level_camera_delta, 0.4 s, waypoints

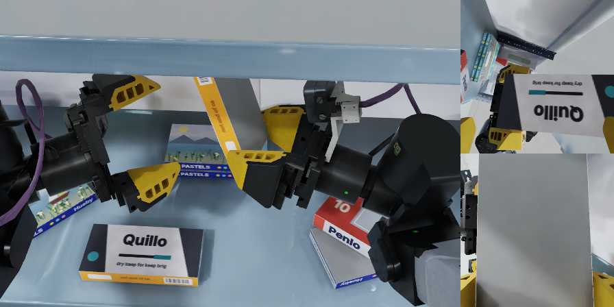R 22 375 389, -92 -11 38, 36 16 92, 72. L -79 363 391, 89 -2 46, -17 -94 30, 92. Camera 558, 0 72 70, 100 0 0

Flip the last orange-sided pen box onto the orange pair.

R503503500518499491459 L507498497497508501501
